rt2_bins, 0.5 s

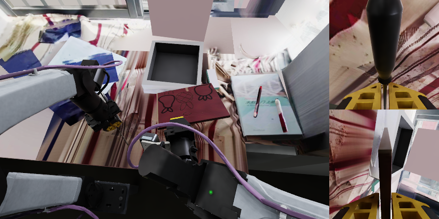R 206 -10 140, 86 15 -49, 46 19 87, 8. L 220 202 43, -10 -18 -98, 63 -77 8, 3. Camera 54 -5 571, 41 7 -91, 8 -100 -4

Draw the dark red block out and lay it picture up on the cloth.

0 128 128 127 128 128 128 255 128 128 128 129 128 128 255
